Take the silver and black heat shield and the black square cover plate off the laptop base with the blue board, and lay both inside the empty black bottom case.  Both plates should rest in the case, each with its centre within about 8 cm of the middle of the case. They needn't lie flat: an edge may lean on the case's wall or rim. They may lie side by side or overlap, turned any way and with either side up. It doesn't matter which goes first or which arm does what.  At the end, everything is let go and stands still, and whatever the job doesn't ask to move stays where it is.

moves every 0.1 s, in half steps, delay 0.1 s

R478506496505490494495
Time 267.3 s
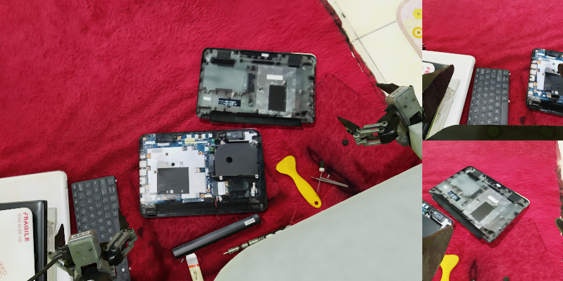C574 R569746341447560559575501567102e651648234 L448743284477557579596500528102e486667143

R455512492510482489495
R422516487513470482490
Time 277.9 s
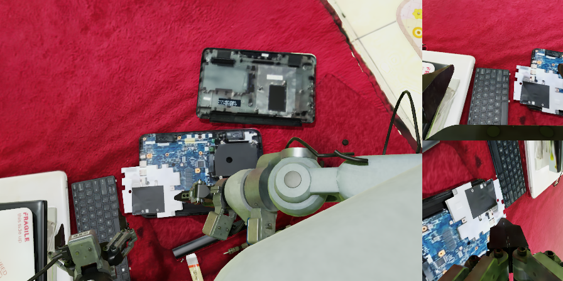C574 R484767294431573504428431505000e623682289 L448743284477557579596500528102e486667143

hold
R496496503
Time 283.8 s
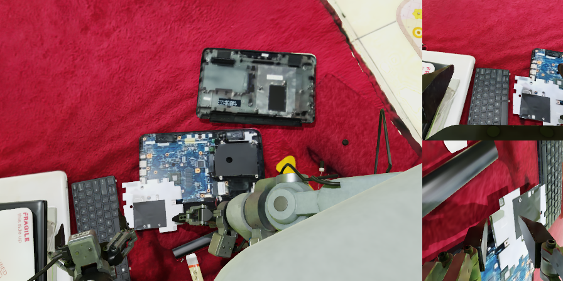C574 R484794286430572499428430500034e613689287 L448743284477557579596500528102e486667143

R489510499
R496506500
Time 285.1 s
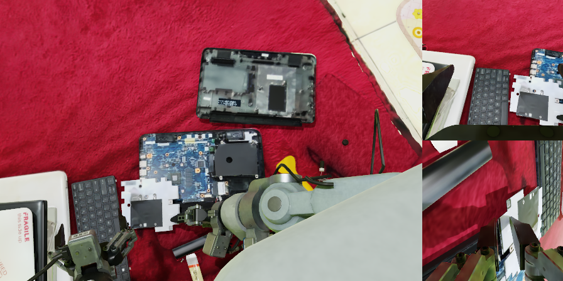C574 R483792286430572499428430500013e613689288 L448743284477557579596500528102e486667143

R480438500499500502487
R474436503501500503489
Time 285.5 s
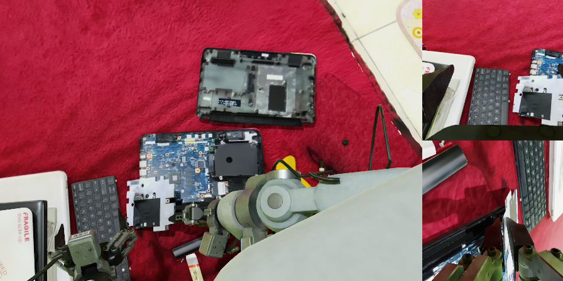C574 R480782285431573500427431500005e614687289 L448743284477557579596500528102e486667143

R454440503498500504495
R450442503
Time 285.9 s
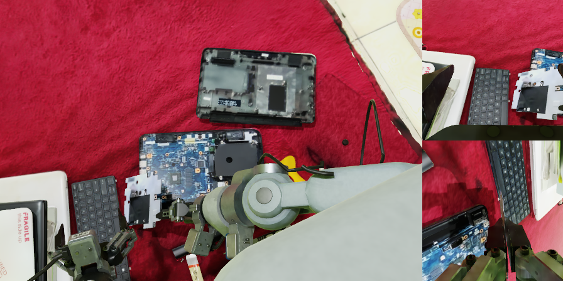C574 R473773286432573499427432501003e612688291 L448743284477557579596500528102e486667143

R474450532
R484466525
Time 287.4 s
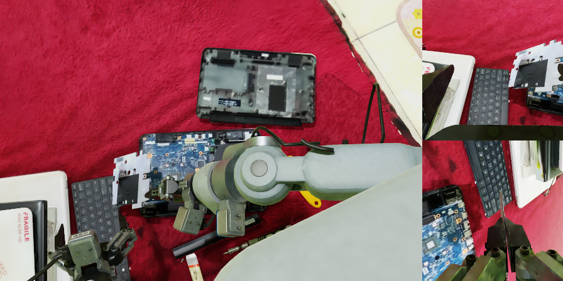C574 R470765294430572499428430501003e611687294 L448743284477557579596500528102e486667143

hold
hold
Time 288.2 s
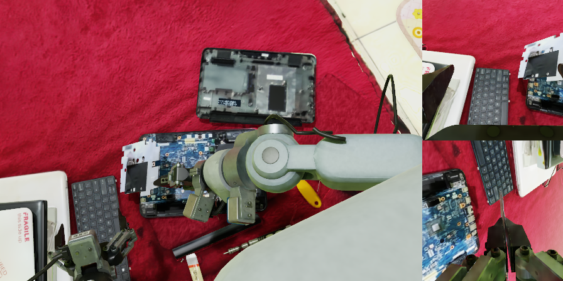C574 R477764303430571501429430502003e617683296 L448743284477557579596500528102e486667143

R544500556
R544500556500504500497
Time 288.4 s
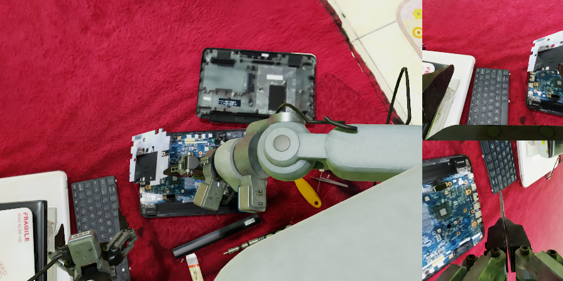C574 R481764307429571501429429502003e620680297 L448743284477557579596500528102e486667143

R550502563501506498497
R535506543
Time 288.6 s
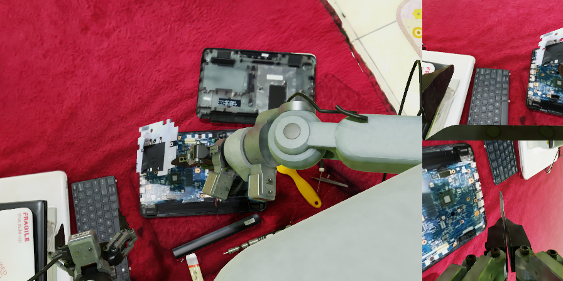C574 R485763313429571502429429504003e623677298 L448743284477557579596500528102e486667143

R535506543
R541504548500504500497
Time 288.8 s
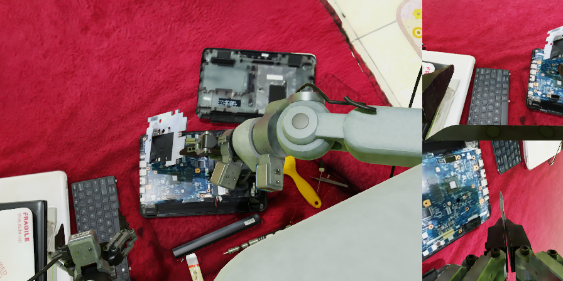C574 R487763316429571502429429504003e625675299 L448743284477557579596500528102e486667143

R554508568502508496497e525478499
R536508541
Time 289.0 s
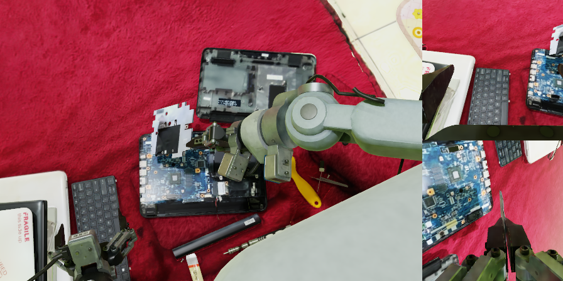C574 R492763323430571504429430505003e627673299 L448743284477557579596500528102e486667143

R536508541
R546508548498504499497
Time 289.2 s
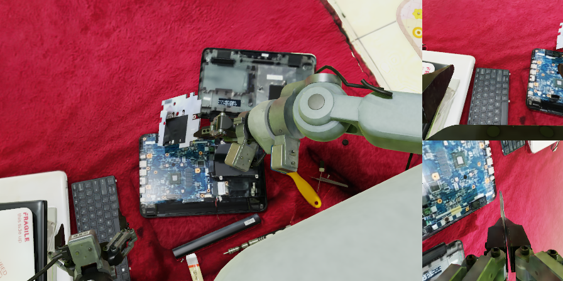C574 R494763325429571504429429506003e628672299 L448743284477557579596500528102e486667143

R556508569501506498497
R537506544
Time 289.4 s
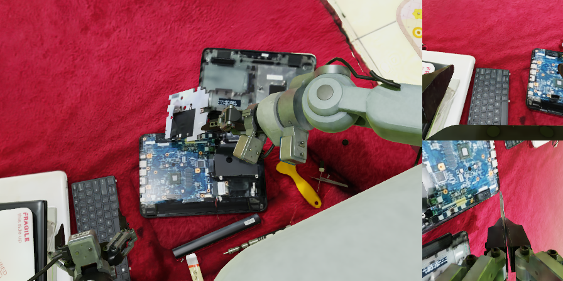C574 R500763331430571505430429507003e630670300 L448743284477557579596500528102e486667143

R537506544501504498497
R543504549501504498497
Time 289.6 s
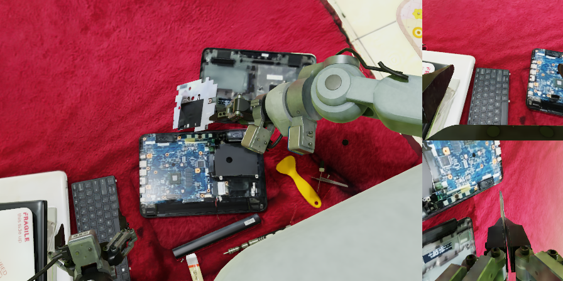C574 R502763334429571505430429507003e632668300 L448743284477557579596500528102e486667143

R556506569502506496497
R536506546
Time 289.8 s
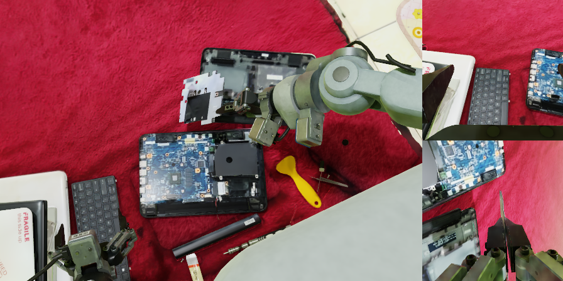C574 R507763340430571507429430508003e633666301 L448743284477557579596500528102e486667143

R537508544501506498497
R543506549
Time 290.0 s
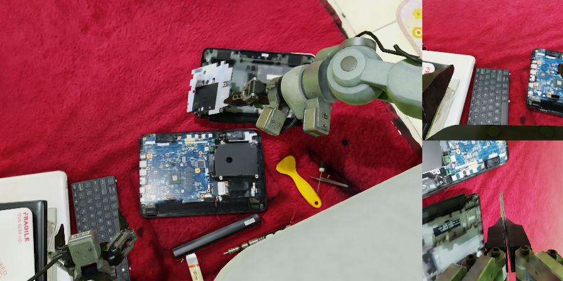C574 R509763343430571507430429509003e634665301 L448743284477557579596500528102e486667143

R558508565501506498497
R539506548
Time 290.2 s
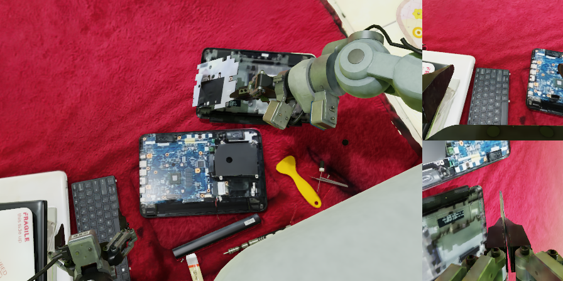C574 R514763349430571509430429510003e634663302 L448743284477557579596500528102e486667143

R536520541499506497497
R538530545
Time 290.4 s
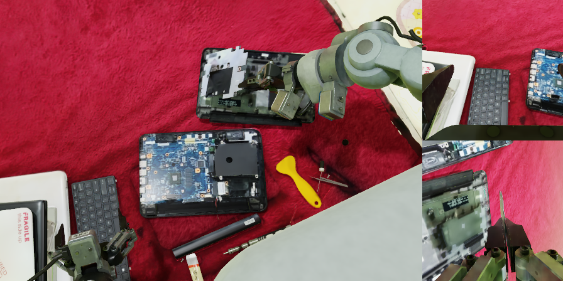C574 R516764352430571509430429511003e634663302 L448743284477557579596500528102e486667143

R542534551501506498497
R534544532501506498497e491520491
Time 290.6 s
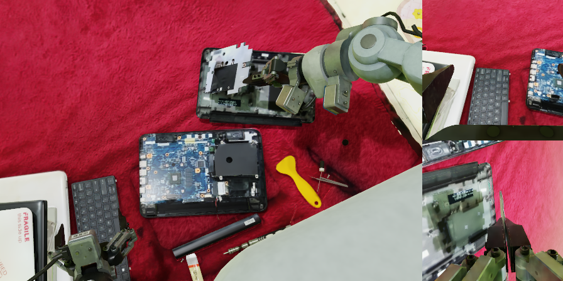C574 R520767357430571511430429512003e634664302 L448743284477557579596500528102e486667143

R523556508
R533566496499504502497
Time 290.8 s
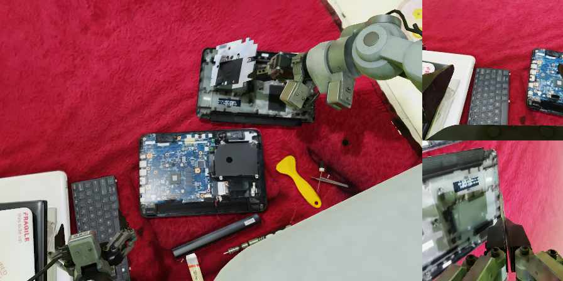C574 R521771359430570511431429512003e632666301 L448743284477557579596500528102e486667143

R545564495500504504497
R541548493
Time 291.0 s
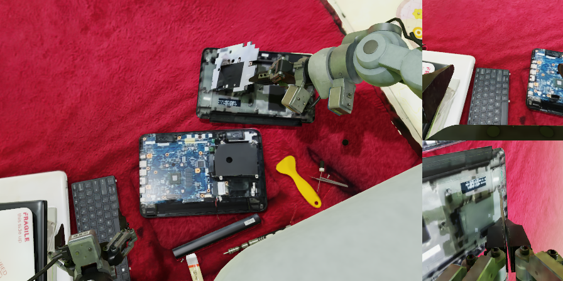C574 R524776358428568512433427512003e632667300 L448743284477557579596500528102e486667143

R529542494500500500497
R529550494500500500497
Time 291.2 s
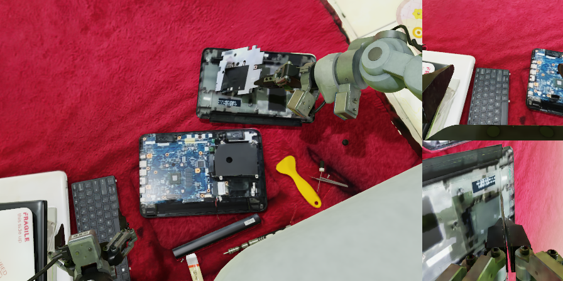C574 R525777359426566513435425511003e631669300 L448743284477557579596500528102e486667143

R535556492
R535552488498500495497
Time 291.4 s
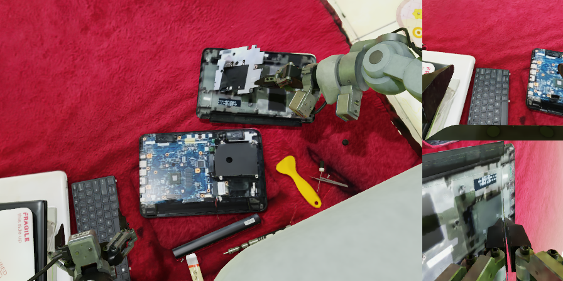C574 R526780359425565514436424511004e630670299 L448743284477557579596500528102e486667143

R531548486
R527546486497500496495
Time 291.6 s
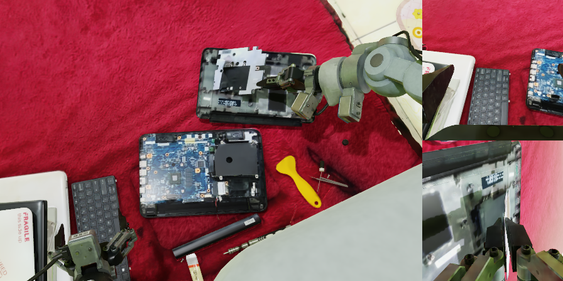C574 R527782359425564514437423511005e629671299 L448743284477557579596500528102e486667143

R525542485
R525540485498500495494
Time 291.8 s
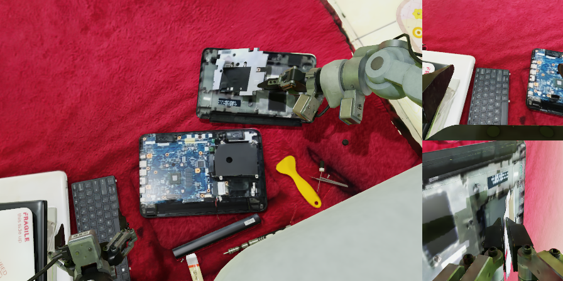C574 R528784359424563514438423511006e628672299 L448743284477557579596500528102e486667143

R522538486
R522540486
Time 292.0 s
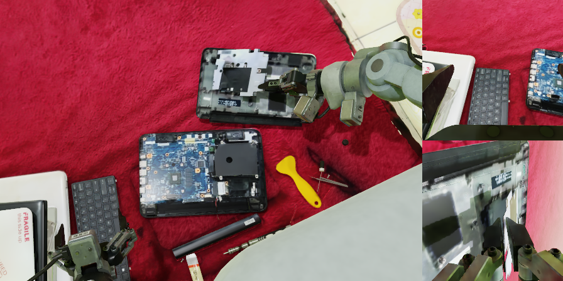C574 R528785359424563514438422511007e627673299 L448743284477557579596500528102e486667143

R522538486
R519530489498500495527
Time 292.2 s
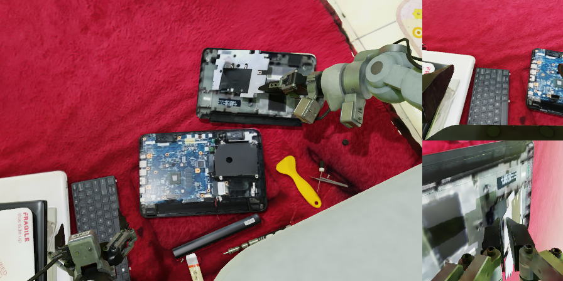C574 R529787359424563514438422511008e627673299 L448743284477557579596500528102e486667143

R518524491498500495527e498496508
R512514493499500497521e498496508
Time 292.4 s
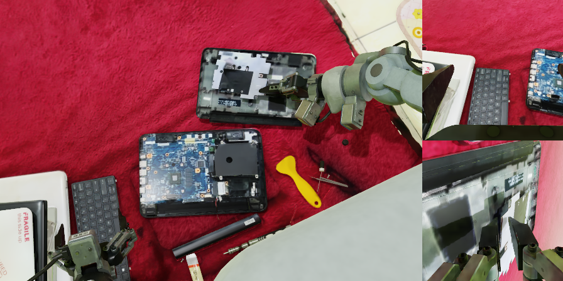C574 R530790357425565513437424512028e627673299 L448743284477557579596500528102e486667143

R508506502501500498506
R510506502
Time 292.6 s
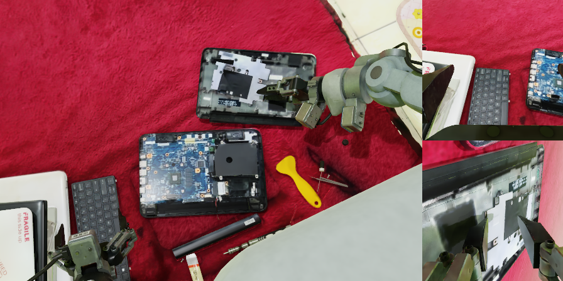C574 R530789357425564513437423511033e627673300 L448743284477557579596500528102e486667143

R510506502
R506506501
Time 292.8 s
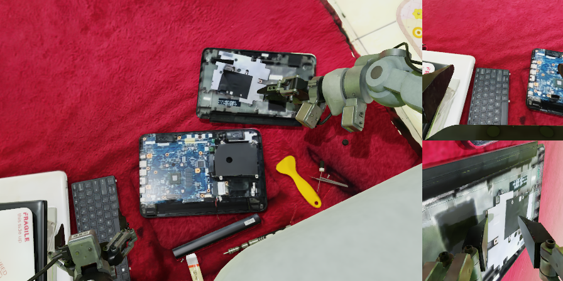C574 R530790357425565513436424511033e627673300 L448743284477557579596500528102e486667143

R504504500
hold
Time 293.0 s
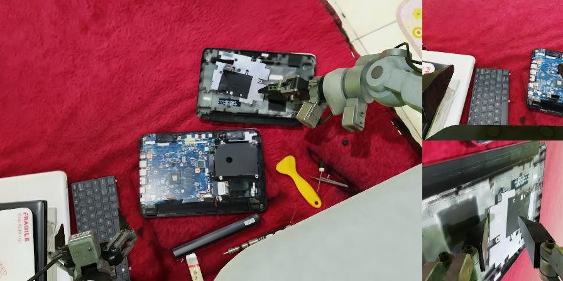C574 R531790357425565513436424511033e627673300 L448743284477557579596500528102e486667143

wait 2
R515486496
R529470494498502499500
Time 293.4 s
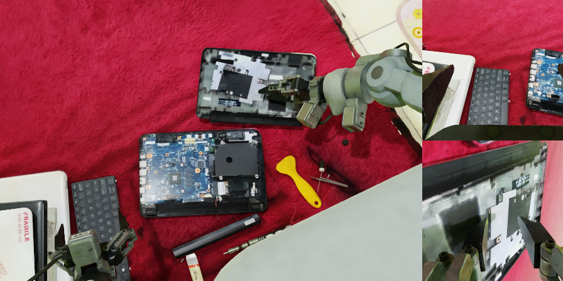C574 R532790357425565513436424512033e628672299 L448743284477557579596500528102e486667143

R522448495486514498508
R503430495476524495508
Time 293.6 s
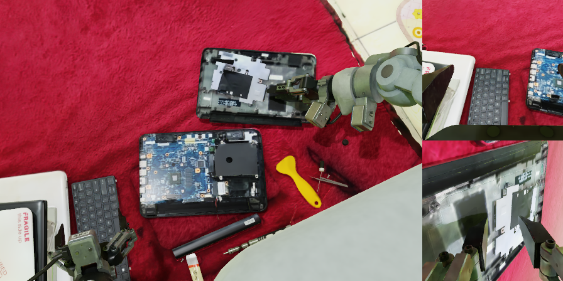C574 R538786357428568514435427519035e632668299 L448743284477557579596500528102e486667143

R483426476471530495516
R473430458467534495512
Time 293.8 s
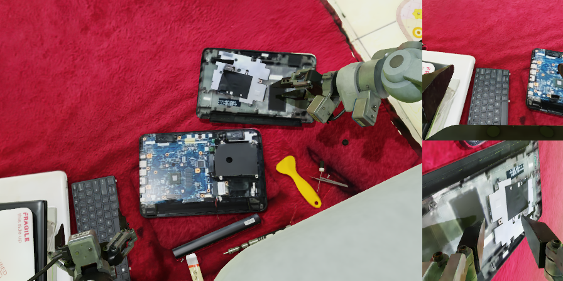C574 R538779357432572516436432535044e637663297 L448743284477557579596500528102e486667143

R465458435462534495517
R460478430465536494511
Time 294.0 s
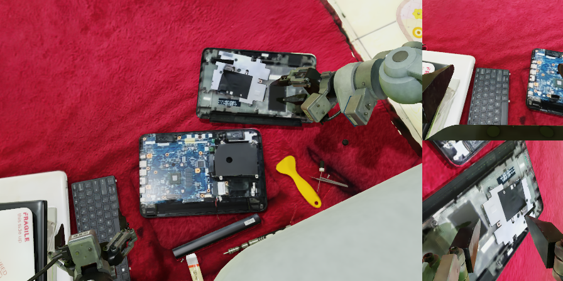C574 R536775351437576515440440553053e640661296 L448743284477557579596500528102e486667143

R457498418464536492516
R453506407463536494512
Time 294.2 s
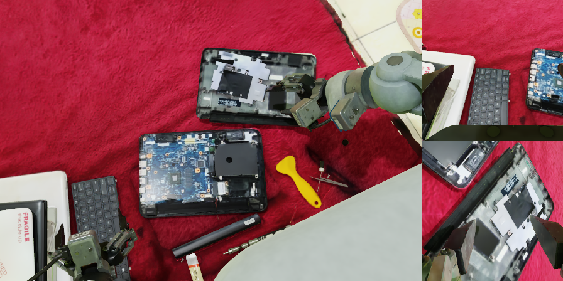C574 R534776344442581514447450569062e640662294 L448743284477557579596500528102e486667143

R450510410463536494517
R455512412463536494512
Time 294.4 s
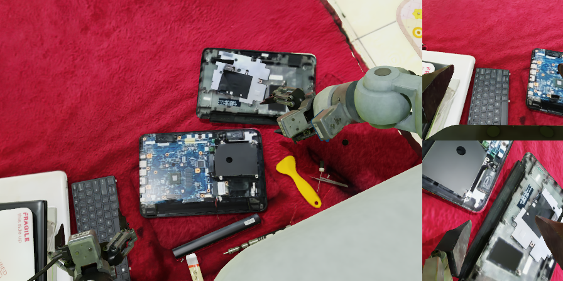C574 R530778334447584510456463582072e639665292 L448743284477557579596500528102e486667143

R453518427465538494514
R455528432463538494509
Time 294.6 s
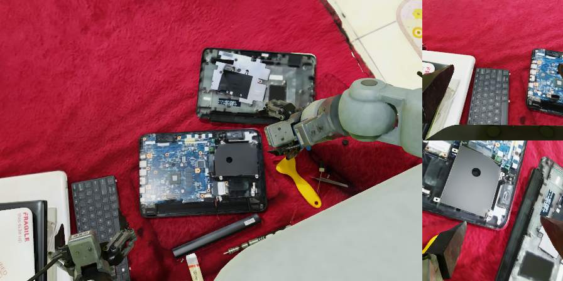C574 R526781326451587506468475591081e636670290 L448743284477557579596500528102e486667143

R453544455466536493505
R458560482469534492500
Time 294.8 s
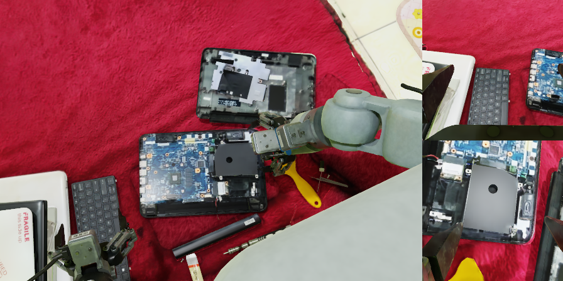C574 R521785320454589501480489597086e630676287 L448743284477557579596500528102e486667143

R471552500478526494500
R487536509486518496500e460534486
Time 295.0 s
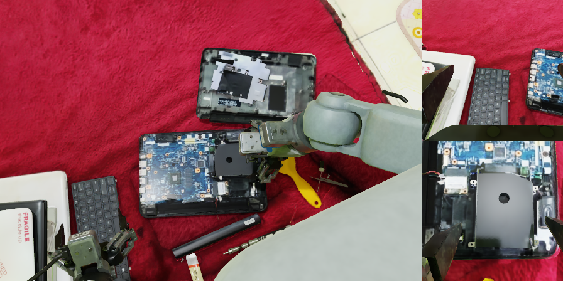C574 R517790319456590497489498599086e625681286 L448743284477557579596500528102e486667143

R497518507493510497500e481518489
R497506505
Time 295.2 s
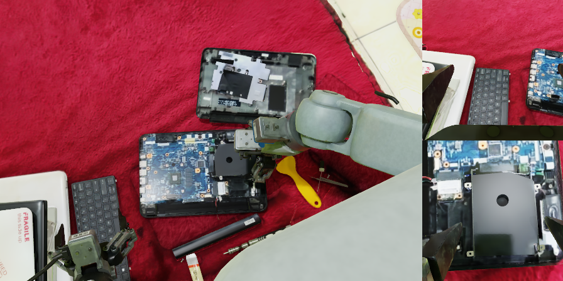C574 R517793319457590496493501600086e623684285 L448743284477557579596500528102e486667143

hold
hold
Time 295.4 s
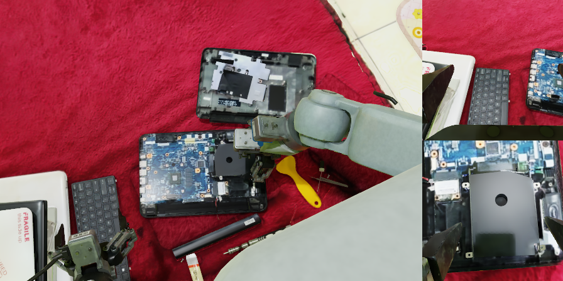C574 R517793319457590496494501600086e622684285 L448743284477557579596500528102e486667143

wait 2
R492508503
R488518503
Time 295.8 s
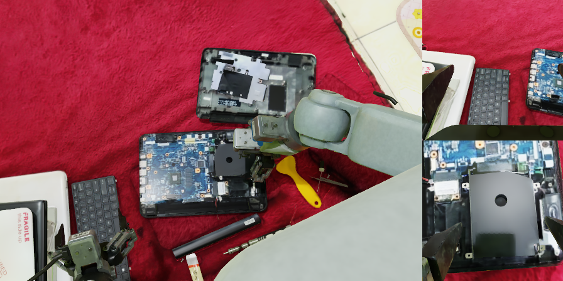C574 R517793320457590496494501600086e621685285 L448743284477557579596500528102e486667143

R488518501
R494514499
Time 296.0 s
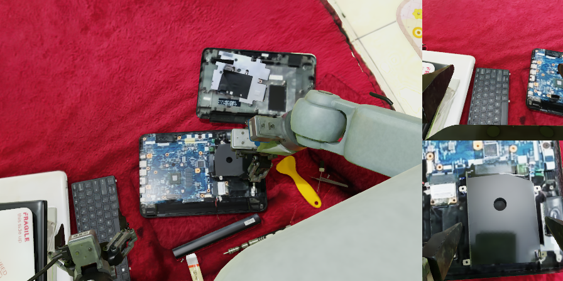C574 R515795320457590496494502600086e620686285 L448743284477557579596500528102e486667143

R497506501
hold
